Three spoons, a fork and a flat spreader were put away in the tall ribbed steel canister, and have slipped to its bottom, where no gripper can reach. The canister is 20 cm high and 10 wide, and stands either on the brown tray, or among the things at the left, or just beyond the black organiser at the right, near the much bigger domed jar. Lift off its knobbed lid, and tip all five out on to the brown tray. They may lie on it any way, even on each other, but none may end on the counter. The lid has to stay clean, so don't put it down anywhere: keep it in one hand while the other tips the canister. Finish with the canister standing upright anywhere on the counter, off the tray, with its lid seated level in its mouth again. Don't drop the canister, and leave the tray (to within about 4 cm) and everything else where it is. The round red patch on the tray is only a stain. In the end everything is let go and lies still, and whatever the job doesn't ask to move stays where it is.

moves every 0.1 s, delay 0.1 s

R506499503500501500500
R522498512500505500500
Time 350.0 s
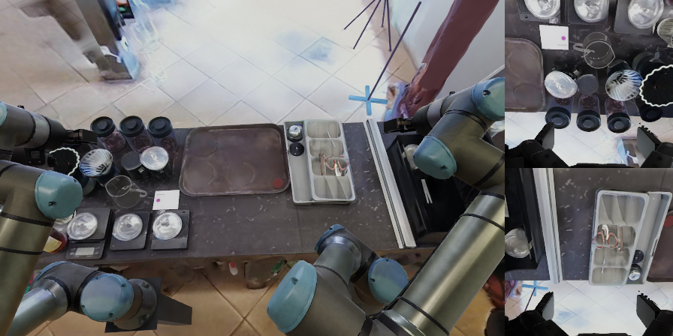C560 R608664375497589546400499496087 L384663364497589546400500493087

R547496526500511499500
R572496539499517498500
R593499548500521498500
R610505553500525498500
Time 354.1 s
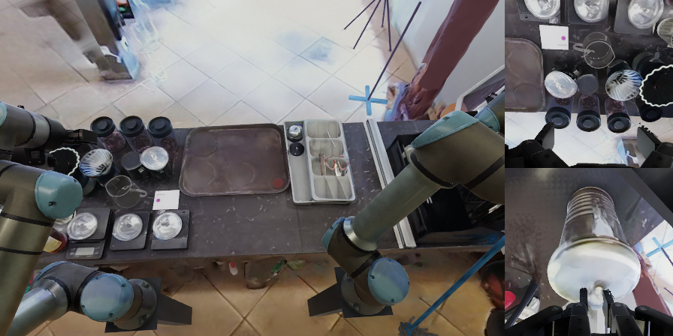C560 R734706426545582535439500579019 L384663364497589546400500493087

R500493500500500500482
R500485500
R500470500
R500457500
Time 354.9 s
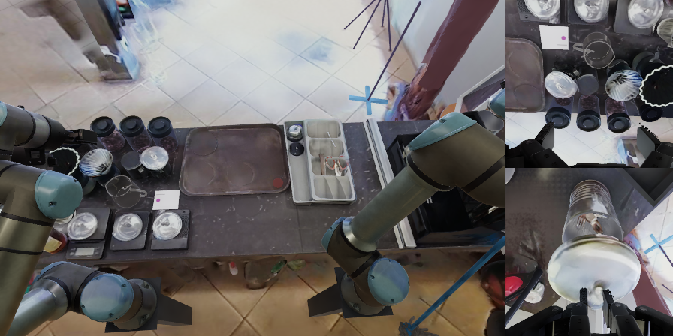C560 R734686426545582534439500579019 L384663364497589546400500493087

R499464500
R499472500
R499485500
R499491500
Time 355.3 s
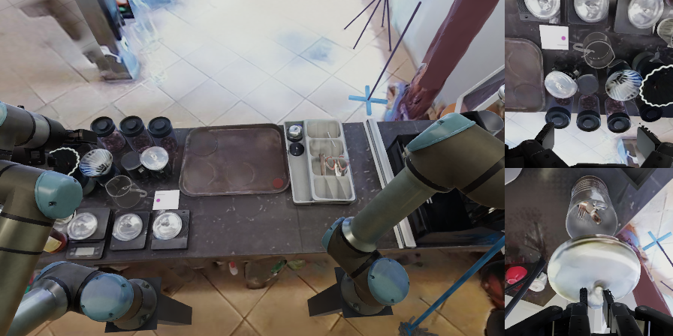C560 R734674426545582534439500579019 L384663364497589546400500493087

R499496500
R499496500
R500497500
hold
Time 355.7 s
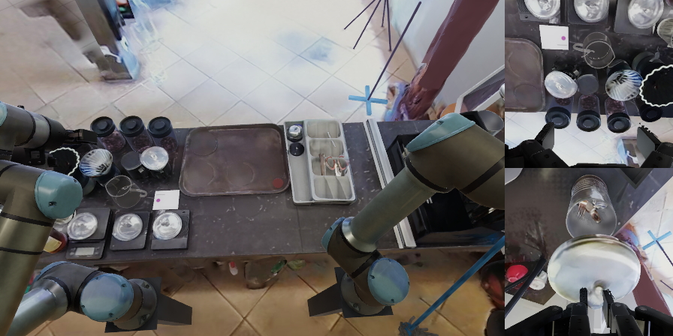C560 R734673426545582535439500579019 L384663364497589546400500493087

hold
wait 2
R491500509500498500490
R467498536500491500490
R429496571500482500490
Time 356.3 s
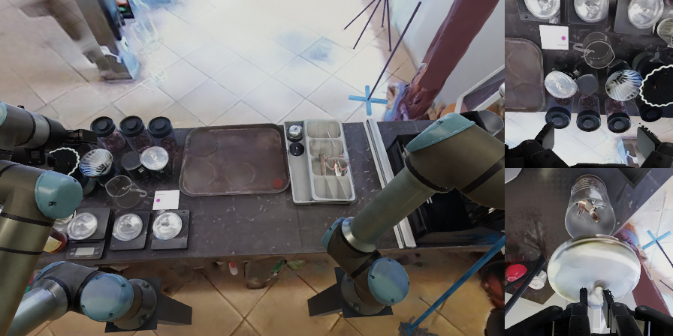C560 R732673428545582535438500578019 L384663364497589546400500493087

R388495601499473500490
R416500572499481501490
R395498576499477501490
R363497582500472501490
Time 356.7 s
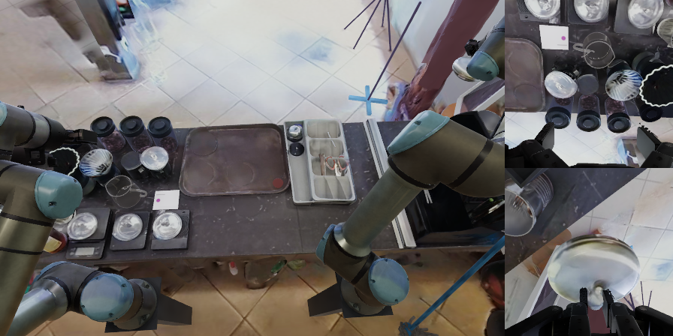C560 R700670456534582545420500559019 L384663364497589546400500493087

R376497573500474500490
R368498560499475500490
R346498554499471500490
R362498547499475500490
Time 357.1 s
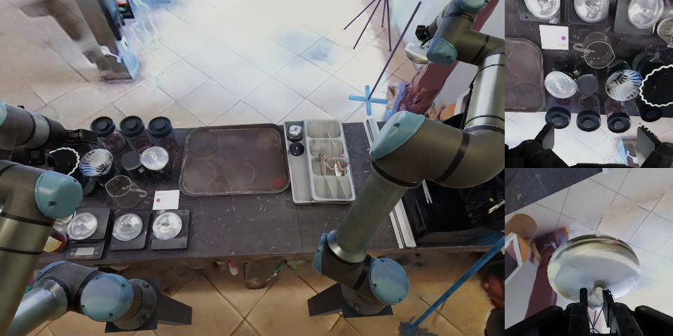C560 R652668480517583554405500530019 L384663364497589546400500493087

R373499529500477500490
R376498520500479500490
R389499517500481500490
R422500507499487500490
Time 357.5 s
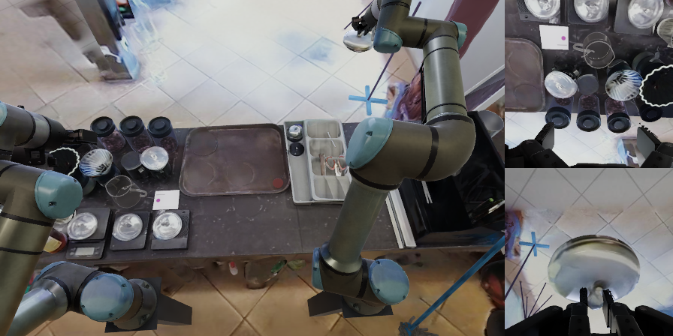C560 R600667491500582557400501499019 L384663364497589546400500493087

R450502503499491500490
R458502503499492500490
R490503501
R500503500
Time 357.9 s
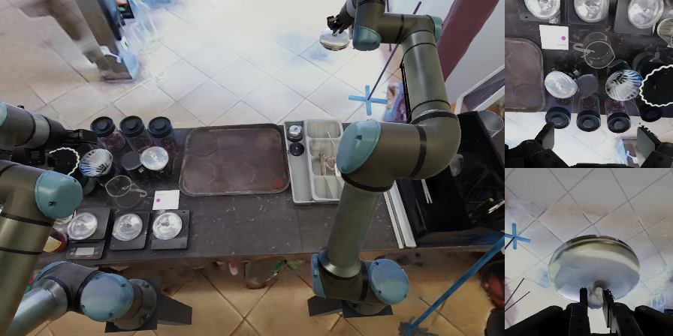C560 R583666492494583556401501488019 L384663364497589546400500493087

R500503501
R500503501
R500502501
R500502500
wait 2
R487501500500498500490
R449499499500491500490
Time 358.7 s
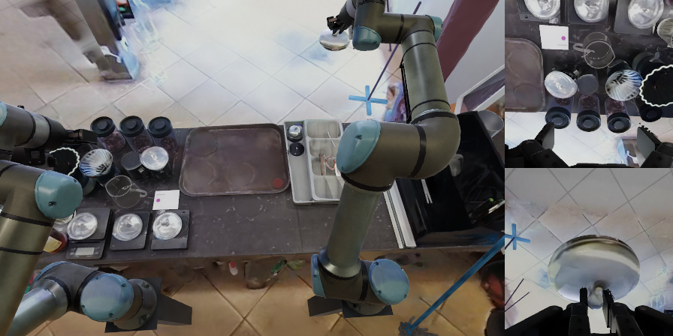C560 R582667492494583555401501488019 L384663364497589546400500493087

R394497494500482500490
R341494483500473501490
R385496484500480501490
R367495470500477501490
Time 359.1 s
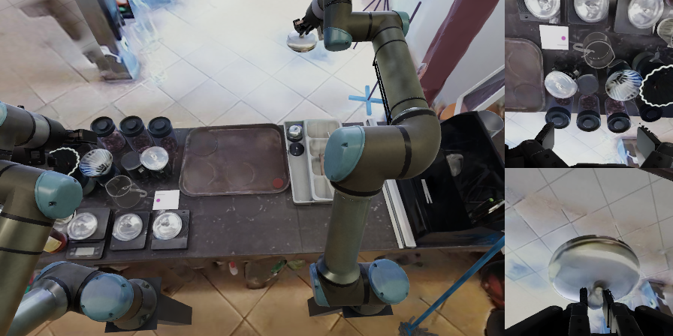C560 R544666488481583552406500466019 L384663364497589546400500493087

R340495449501471500490
R356495453501475500490
R360495437501474500490
R352494417500472500490
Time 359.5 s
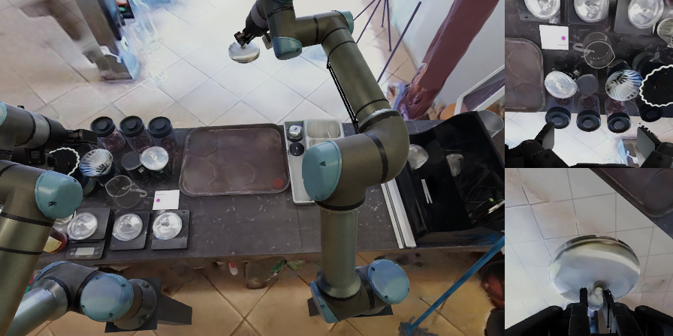C560 R495664472466583545421500439019 L384663364497589546400500493087

R368495424500474501490
R389496422500477501490
R399496417500478501490
R411495426500481500490
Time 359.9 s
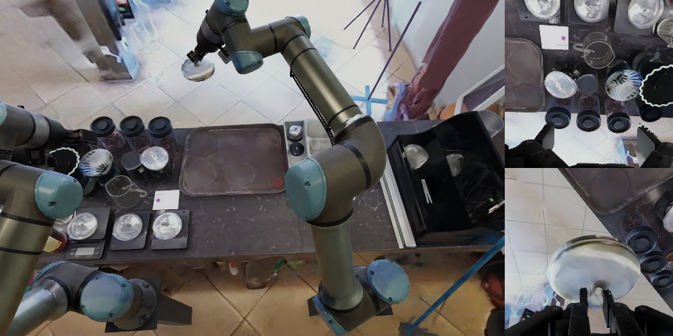C560 R450663443453582532444500417019 L384663364497589546400500493087

R441497443500487500490
R463498462500491500490
R469498468501492500490
R493499493
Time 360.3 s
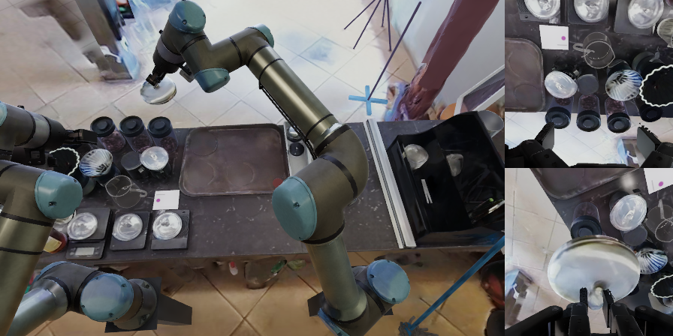C560 R426662421448582523460500408019 L384663364497589546400500493087

hold
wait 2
L501500501
L502500504501503501500
L505501508502507502500
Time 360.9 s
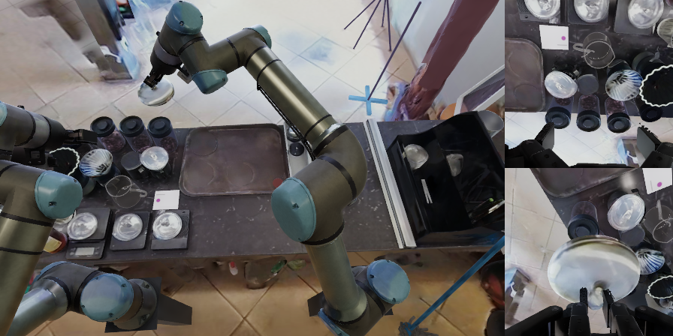C560 R425662421448582523461500408019 L384663364497589546400500493087

L508502513504511503500
L510503516504514504500
L513503520506516505500
L515504522507519507500
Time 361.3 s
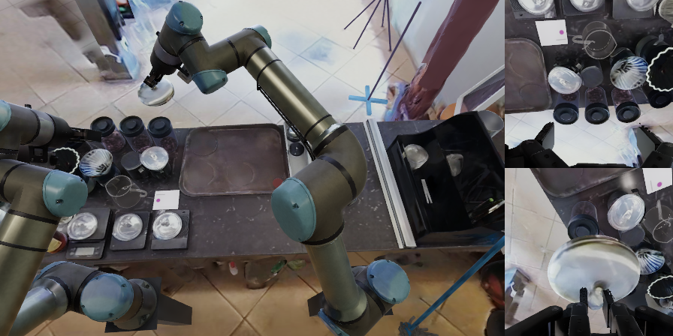C560 R425662420448582523461500408019 L387663369500586550400496507087

L517504524508521508500
L518504525509524510500
L519504526510525510500
L520504526512526512500
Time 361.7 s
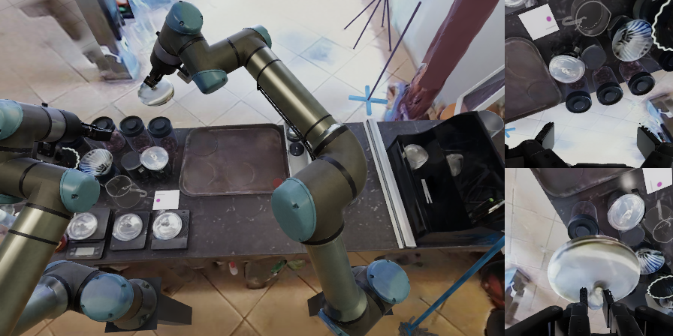C560 R425662420448582523461500408019 L393664378506581558407483533087

L520503525513526513500
L520503524514526514500
L521503522514527515500
L521502520515526516500
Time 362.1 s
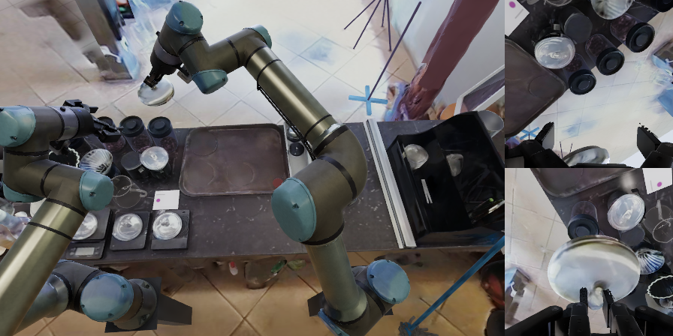C560 R425662420448582523461500408019 L400665387514572568427462556087

L520501518516526517500
L519501516517524517500
L518501513517523517500
L517501511517521517500
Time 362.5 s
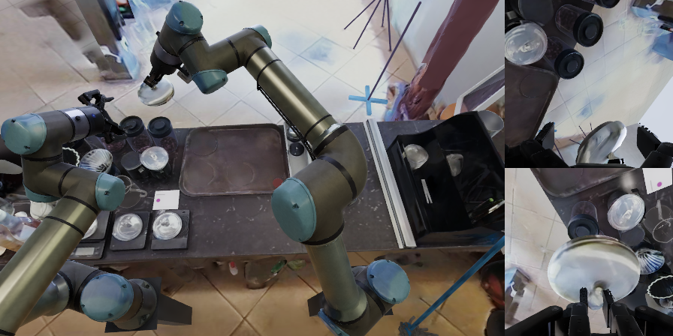C560 R425662420448582523461500408019 L407665394523562575458436565087

L516501509517520517500
L515500507516518517500
L513500504515516516500
L512499503514514514500
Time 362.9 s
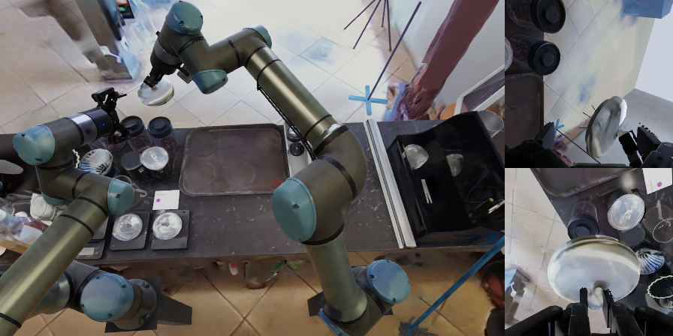C560 R425662420448582523461500408019 L413665397530551581489418556087

L510500502513512512500
L509500501511510511500
L507500500509508509500
L505500500507506507500
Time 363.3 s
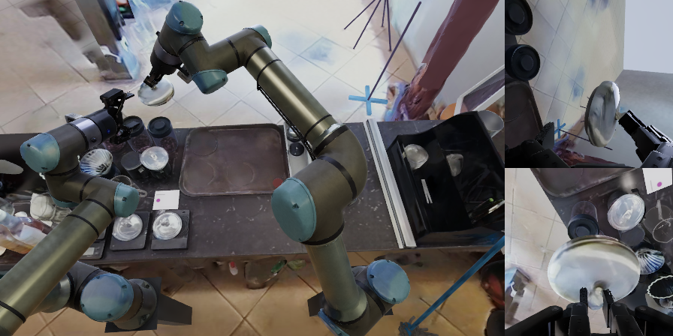C560 R425662420448582523461500408019 L416665398534543583510410543087

L503500500504504504500
hold
hold
hold
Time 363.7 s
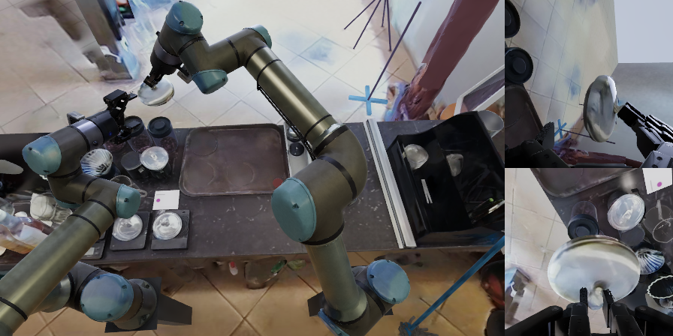C560 R425662420448582523461500408019 L417665398536541584516409538087

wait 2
L501503504506500497500
L502505508511500495500
L503509511515500493500
L503508511516500493500
